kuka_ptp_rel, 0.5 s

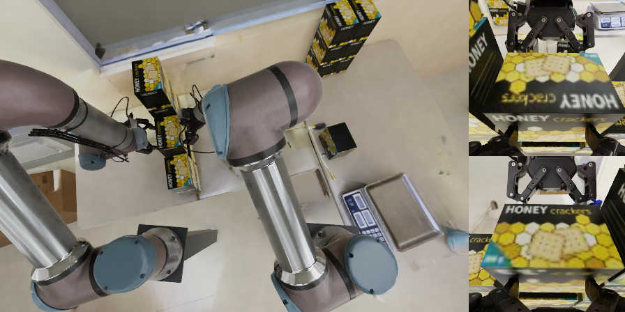R joints 118 -32 99 -167 -51 106, 469 265 266, -13 62 -77, 98 21 0, 88. L joints 111 -42 124 -167 -130 -82, 447 369 269, 13 -62 -77, -98 -20 0, 88. Camera 83 1 1175, 29 4 -96, -1 -100 -4

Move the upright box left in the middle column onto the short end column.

R: PTP_REL {A1 0.05, A2 -3.52, A3 0.89, A4 2.59, A5 -0.01, A6 0.06}
L: PTP_REL {A1 -0.01, A2 -4.68, A3 0.95, A4 3.69, A5 0.00, A6 -0.04}
